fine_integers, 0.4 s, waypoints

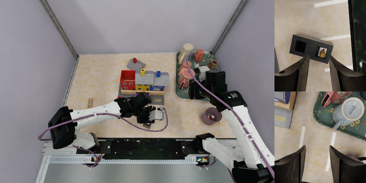R 256 -259 211, 69 13 -71, 18 -98 0, 43. L 139 -19 101, -5 -63 -78, -99 14 -5, 34. Camera -110 21 863, 50 3 -87, 0 -100 -3
25571,-25915,21143,-28305,-2531,-11603,4261,13885,-1929,10064,16736,-19671,6502,3407

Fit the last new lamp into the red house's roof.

25571,-25915,21142,-28308,-2525,-11589,4196,13746,-1826,6811,17209,-19879,5347,3442
